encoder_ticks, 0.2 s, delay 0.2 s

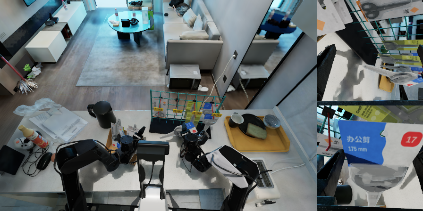R joints 39 97 -34 -58 -40 62, 401 -166 272, 93 -1 -38, -33 -53 -79, 83. L joints -47 100 -31 -61 32 -69, 370 96 258, 88 -26 -39, 26 -42 87, 100. Camera -43 -19 1051, 62 2 -79, 6 -100 1
2495,3153,1663,1390,1588,2756,83,1509,3182,1691,1350,2412,1265,100

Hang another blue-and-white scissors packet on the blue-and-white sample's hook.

2437,3131,1718,1315,1628,2551,43,1538,3189,1748,1296,2382,1459,101
